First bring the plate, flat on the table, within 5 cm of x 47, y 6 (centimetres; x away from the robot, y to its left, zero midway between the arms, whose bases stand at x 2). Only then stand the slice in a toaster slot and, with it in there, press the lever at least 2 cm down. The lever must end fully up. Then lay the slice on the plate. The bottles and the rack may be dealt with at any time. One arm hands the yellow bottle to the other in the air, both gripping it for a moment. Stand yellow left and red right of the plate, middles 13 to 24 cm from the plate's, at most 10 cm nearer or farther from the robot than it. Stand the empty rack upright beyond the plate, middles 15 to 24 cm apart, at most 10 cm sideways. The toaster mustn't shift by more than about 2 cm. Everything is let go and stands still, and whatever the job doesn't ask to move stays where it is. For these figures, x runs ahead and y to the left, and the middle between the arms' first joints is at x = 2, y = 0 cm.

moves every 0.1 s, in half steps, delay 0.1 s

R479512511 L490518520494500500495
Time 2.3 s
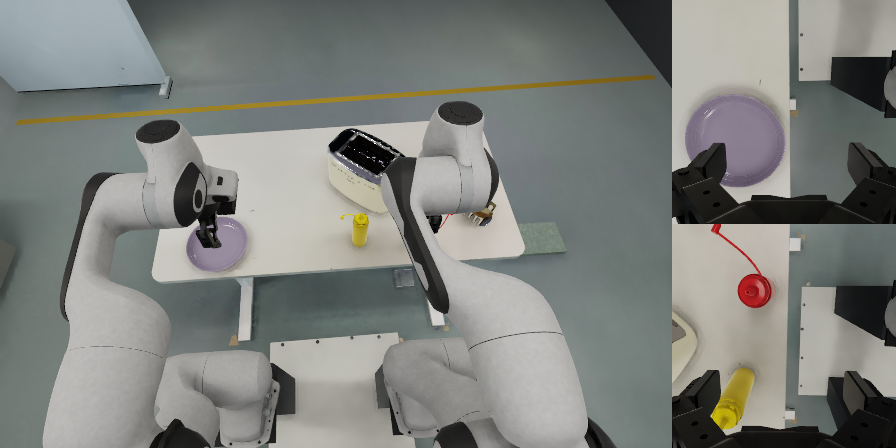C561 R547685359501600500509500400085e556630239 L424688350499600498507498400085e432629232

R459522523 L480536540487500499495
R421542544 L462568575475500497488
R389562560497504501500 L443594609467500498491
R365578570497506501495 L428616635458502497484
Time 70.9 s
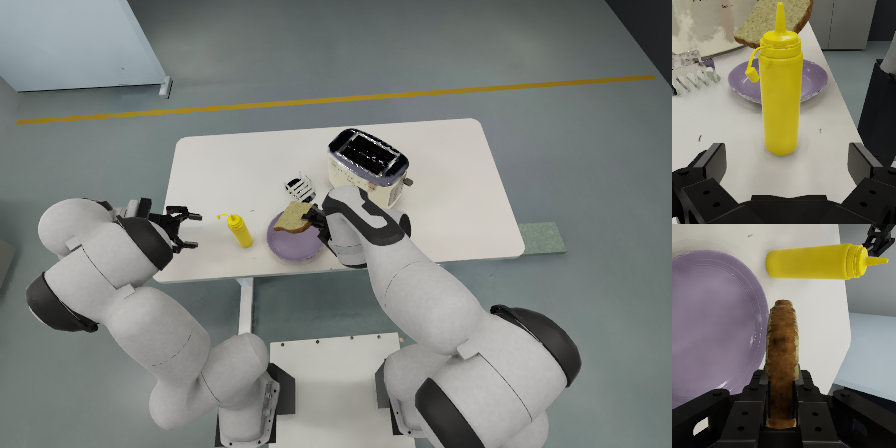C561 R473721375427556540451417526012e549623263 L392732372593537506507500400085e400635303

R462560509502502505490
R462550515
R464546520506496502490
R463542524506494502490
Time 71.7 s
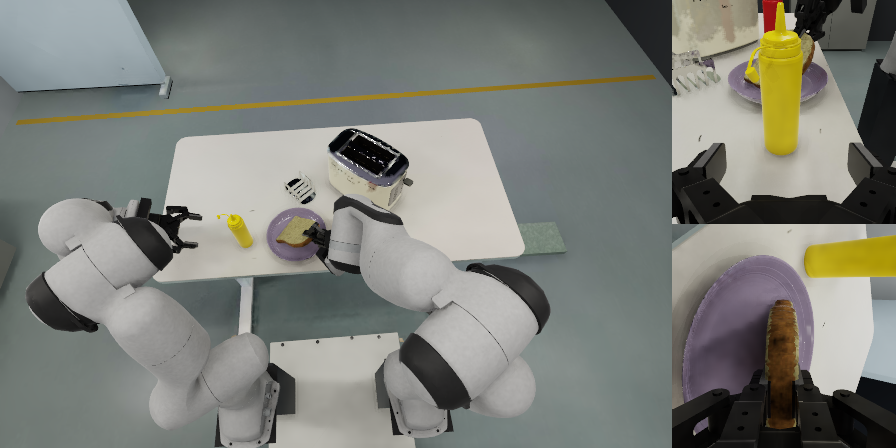C561 R472739373429556543453417530012e544622277 L392732372593537506507500400085e400635303

R463490522507494505533
R465490519507494505531
R465488519507492505523
R469488518505494504515
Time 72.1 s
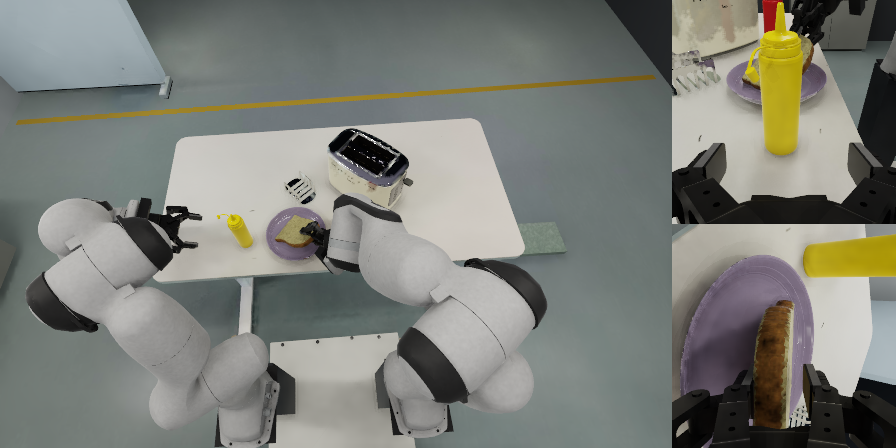C561 R470739374429555543453416529034e544622279 L392732372593537506507500400085e400635303

R480492514503496503506
R490498509
hold
hold
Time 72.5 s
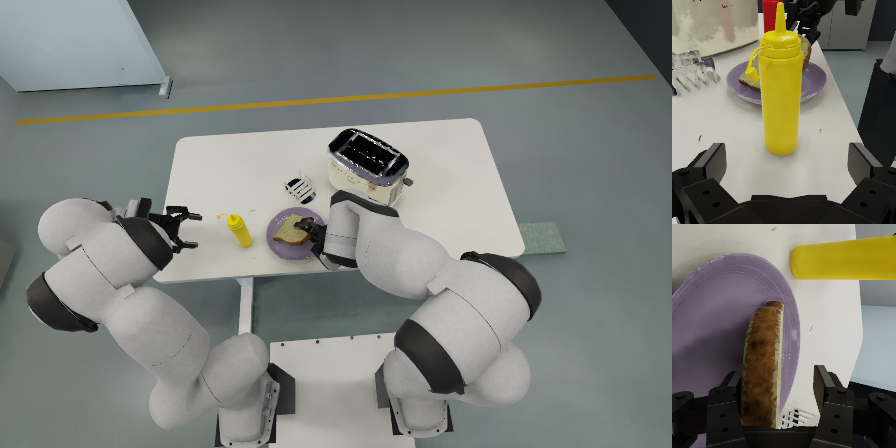C561 R467738376427553543454415527045e543622282 L392732372593537506507500400085e400635303

R503500497
R501498496
R501498496
R501498496
R518504488
R534510479
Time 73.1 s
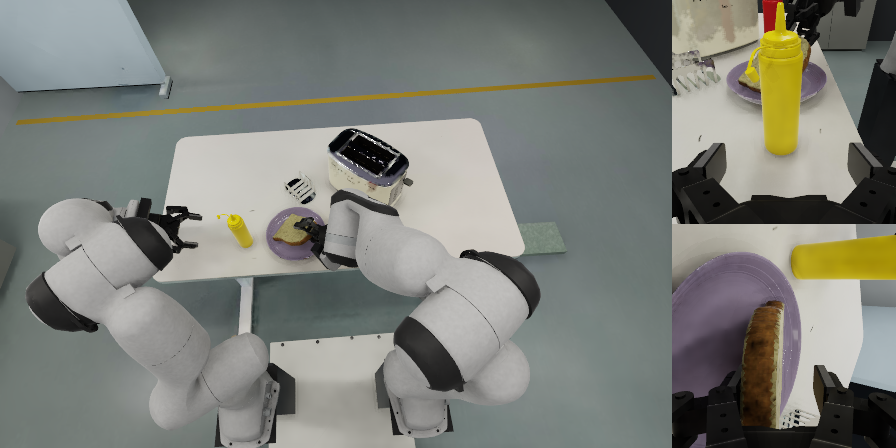C561 R467739377427553543454415527045e543622283 L392732372593537506507500400085e400635303

R548514469
R561516464
R572502459
R578488455
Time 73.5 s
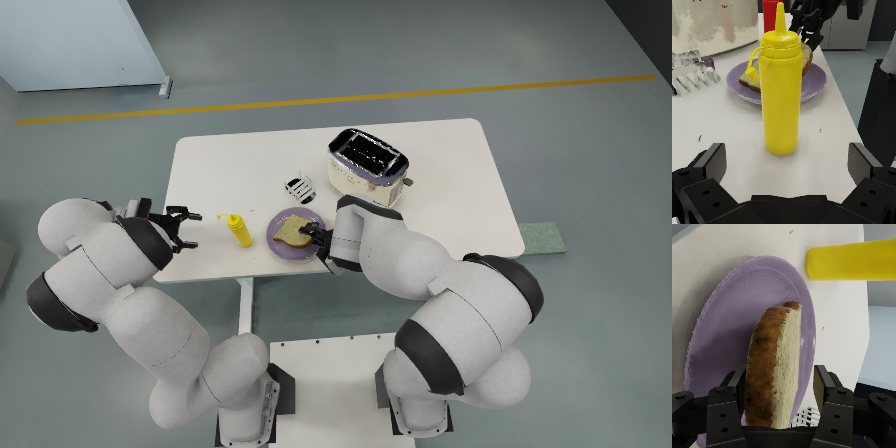C561 R470742374427554542454416528045e543622281 L392732372593537506507500400085e400635303

R578446455
R574410454
R562392457
R547386456
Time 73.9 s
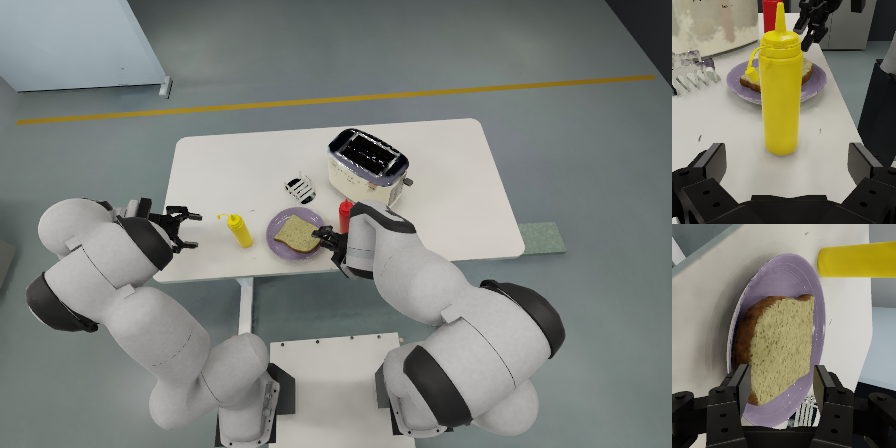C561 R482738370427555542452416527045e547622269 L392732372593537506507500400085e400635303

R530418460
R520450465
R513480473
R510496480
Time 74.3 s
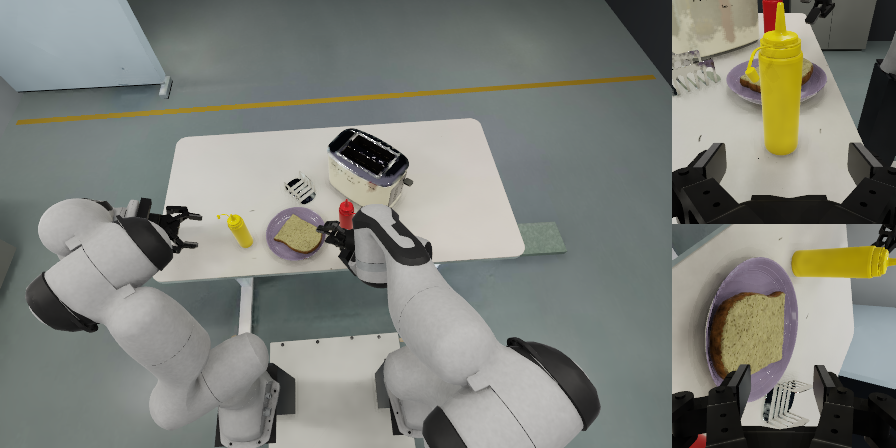C561 R485726367427552543454415525045e552625252 L392732372593537506507500400085e400635303

R508500486
R505500487
R504496491
R501496492
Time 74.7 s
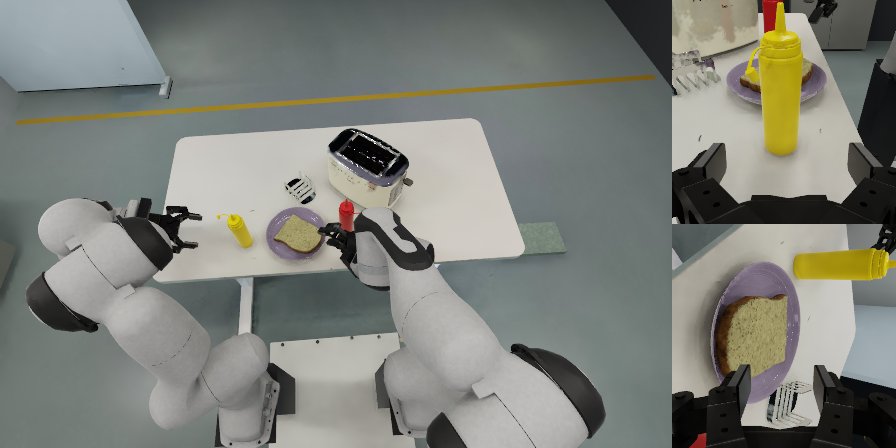C561 R486726366427553543454415526045e553626250 L392732372593537506507500400085e400635303

R501496496
R503496499
hold
hold
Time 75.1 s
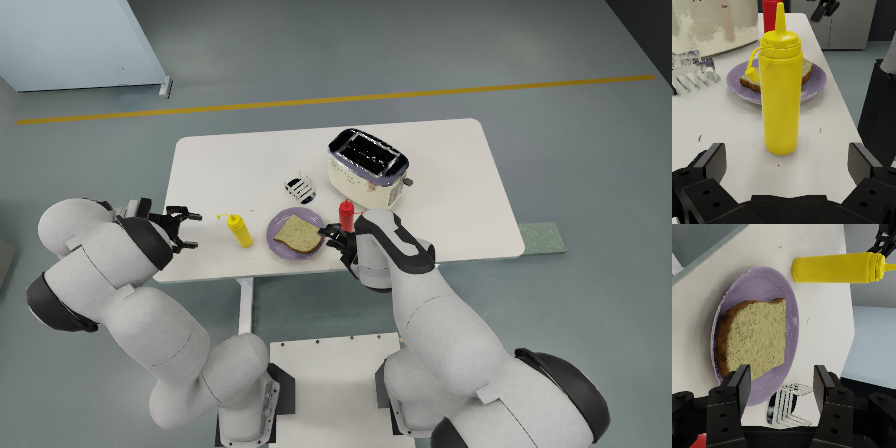C561 R486726365426553542455415527045e554626249 L392732372593537506507500400085e400635303

hold
hold
hold
hold
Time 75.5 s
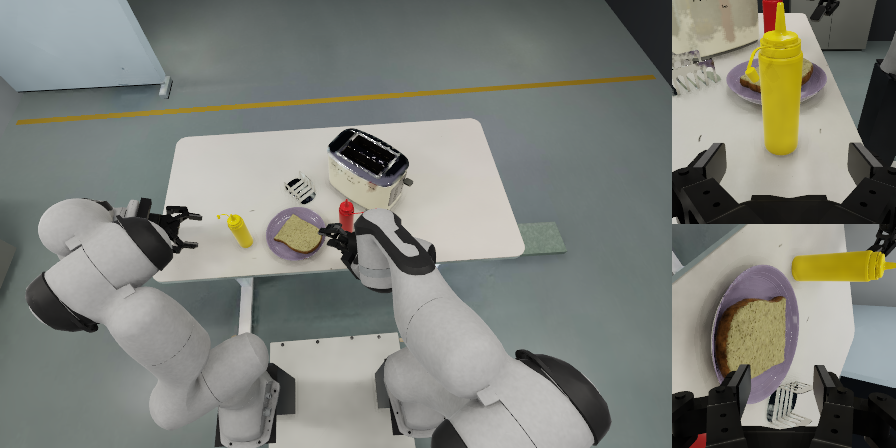C561 R487725365427553543454415527045e554626249 L392732372593537506507500400085e400635303

hold
hold
hold
hold
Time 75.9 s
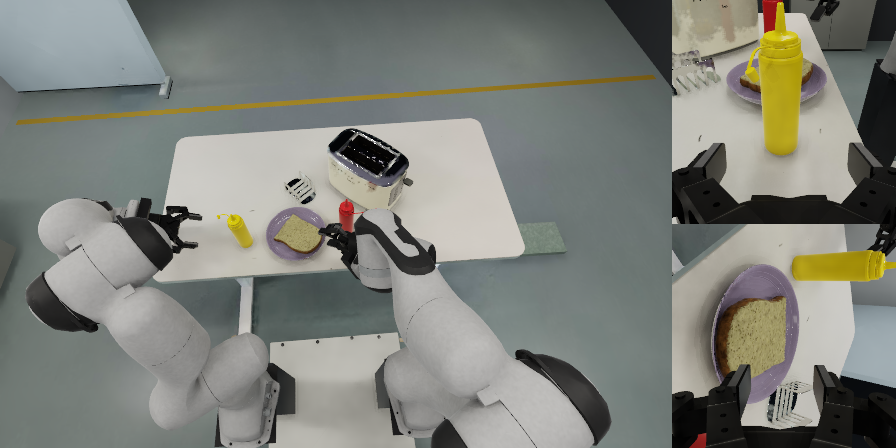C561 R487725365427553543454415527045e554626249 L392732372593537506507500400085e400635303

hold
hold
hold
hold
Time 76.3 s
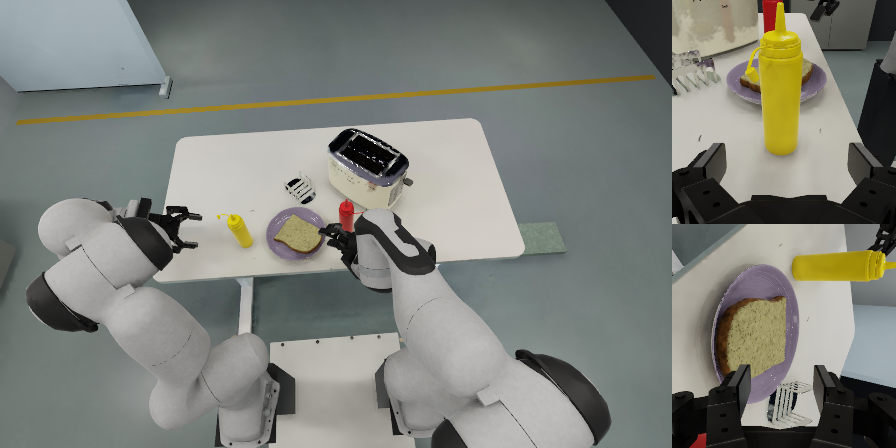C561 R487725365427553543454415527045e554626249 L392732372593537506507500400085e400635303

hold
hold
hold
hold
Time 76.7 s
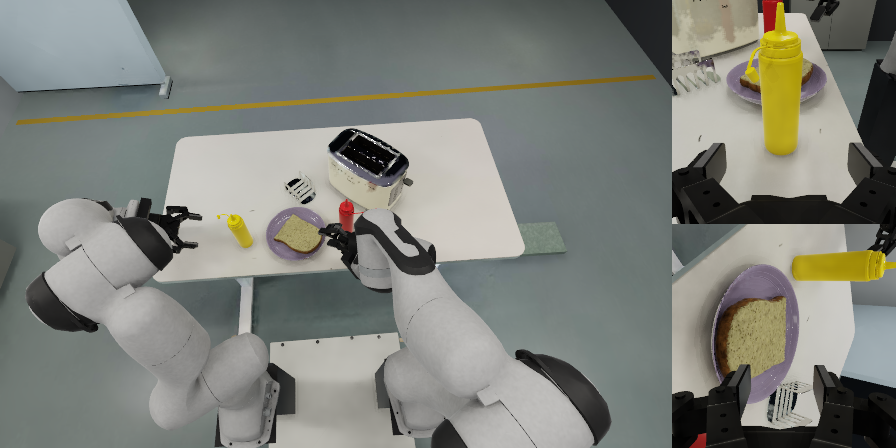C561 R487725365427553543454415527045e554626249 L392732372593537506507500400085e400635303

done
